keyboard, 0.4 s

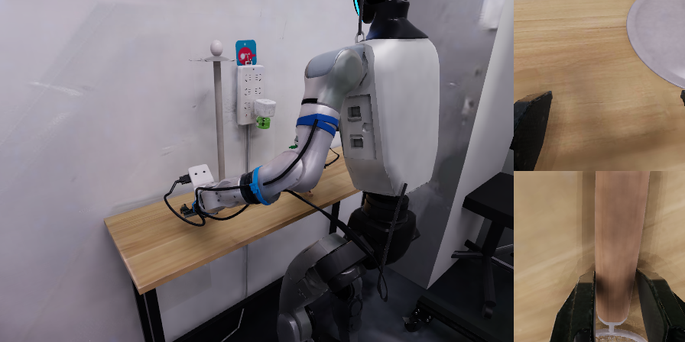R 144 419 861, 0 100 1, -98 0 -21, 22. L -143 390 662, -34 53 78, 90 -5 43, 80. Camera 432, 0 40 91, 100 0 0

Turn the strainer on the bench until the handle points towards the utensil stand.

R> d5 e24 x22
